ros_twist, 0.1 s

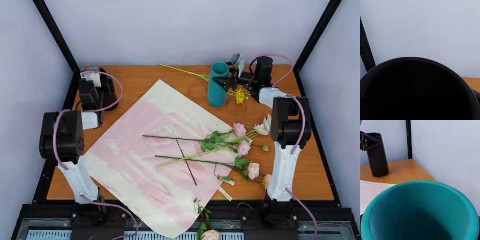R 543 -146 192, 41 90 -11, 91 -42 -2, 81. L 528 363 181, 98 11 -13, 11 -99 0, 79. Camera -173 -5 959, 53 2 -85, 2 -100 -2

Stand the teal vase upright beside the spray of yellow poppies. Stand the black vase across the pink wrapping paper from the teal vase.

right_twist: {linear: {x: 0.000, y: 0.000, z: 0.000}, angular: {x: 0.00, y: 0.00, z: 0.00}}
right_gripper: {position: 0.068}
left_twist: {linear: {x: 0.000, y: 0.003, z: -0.003}, angular: {x: 0.00, y: 0.00, z: 0.00}}
left_gripper: {position: 0.068}
